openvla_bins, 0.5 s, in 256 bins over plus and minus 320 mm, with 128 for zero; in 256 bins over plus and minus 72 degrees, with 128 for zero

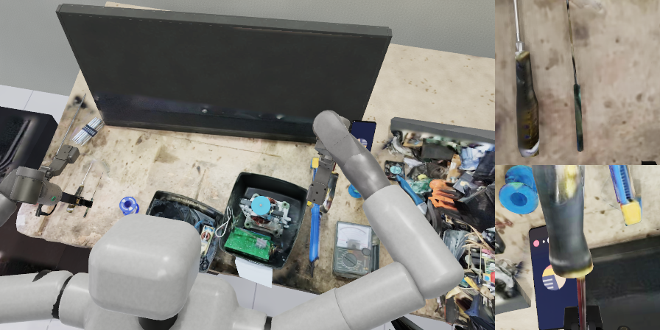R 235 -14 1151, 22 18 96, -91 -31 27, 5. L -486 103 1245, 7 21 97, 97 20 -12, 72. Camera 1237, 0 -48 -88

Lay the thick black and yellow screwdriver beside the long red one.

106 123 118 137 121 133 0 128 128 128 128 128 128 255
